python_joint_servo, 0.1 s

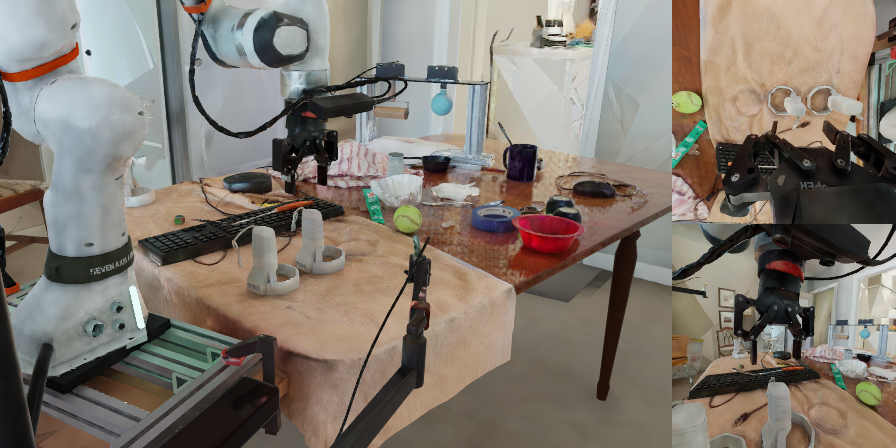R joints -10 -16 -14 -154 -9 138 -93, 362 -158 168, -1 0 -100, -97 25 1, 76. Camera -578 -729 492, 83 45 -34, 48 -88 0
arm.servo_j([-0.166, -0.279, -0.248, -2.689, -0.153, 2.410, -1.617])
arm.gripper.move(0.076)

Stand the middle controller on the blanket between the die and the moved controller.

arm.servo_j([-0.177, -0.296, -0.272, -2.694, -0.158, 2.414, -1.668])
arm.gripper.move(0.075)
